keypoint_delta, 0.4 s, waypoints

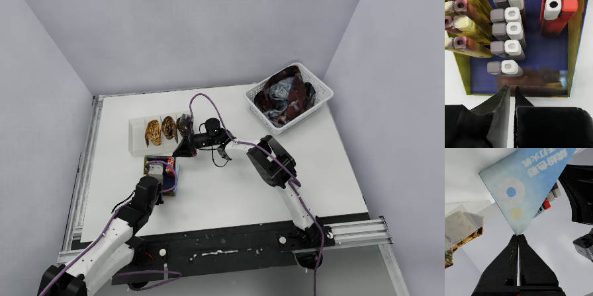R -203 881 466, -99 10 -13, 6 -50 -87, 0. L -272 939 334, -2 65 76, 100 8 -4, 7. Camera 987, -1 87 48, 100 2 0

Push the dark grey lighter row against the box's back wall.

R503509497501508499500507500 L501504505493502498502502498
